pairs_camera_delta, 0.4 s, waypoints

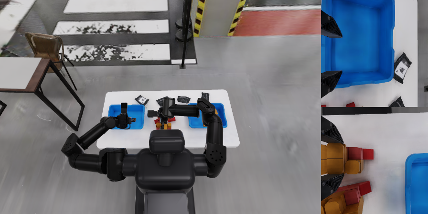R 7 150 1441, -13 51 85, 3 -86 51, 57. L -247 100 1410, 2 2 100, 100 -1 -2, 61. Camera 1437, -2 -52 -86

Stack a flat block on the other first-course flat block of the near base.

R: position x=+2 y=+4 z=+7 rotation rx=+0.1 ry=-4.4 rz=+2.9 grip=-41 | L: position x=+1 y=+0 z=+1 rotation rx=+0.2 ry=+0.0 rz=-0.3 grip=-1
